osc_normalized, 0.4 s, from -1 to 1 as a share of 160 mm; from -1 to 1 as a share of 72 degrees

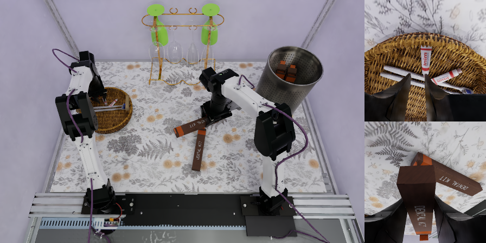R 320 -79 104, 0 0 -100, -93 -38 0, 35. L 471 413 43, 26 13 -96, 42 -91 -1, 20. Camera -171 14 943, 50 1 -86, 1 -100 -1

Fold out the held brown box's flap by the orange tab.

[0.001, -0.005, 0.000, 0.000, 0.000, 0.000, 0.47, -0.393, -0.594, 0.342, -0.093, 0.001, -0.023, -0.76]
